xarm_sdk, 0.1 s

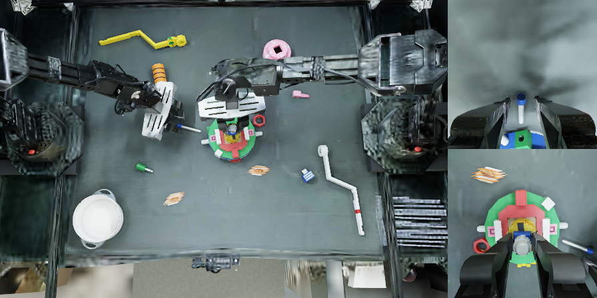R 3 -25 97, -22 -3 -98, -11 99 0, 22. L 45 117 15, -8 -34 -94, 97 -25 1, 27. Camera -264 -1 990, 24 0 -97, -1 -100 0
right.set_servo_cartesian([3.3, -24.7, 96.5, -179.9, -12.6, -173.8])
right.set_gripper_position(274)
left.set_servo_cartesian([45.2, 117.3, 14.9, 179.3, 20.3, 75.2])
left.set_gripper_position(347)

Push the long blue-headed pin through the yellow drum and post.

right.set_servo_cartesian([6.8, -27.9, 92.1, -179.0, -12.4, -173.9])
right.set_gripper_position(0)
left.set_servo_cartesian([44.0, 124.6, 6.5, 180.2, 18.9, 75.5])
left.set_gripper_position(355)
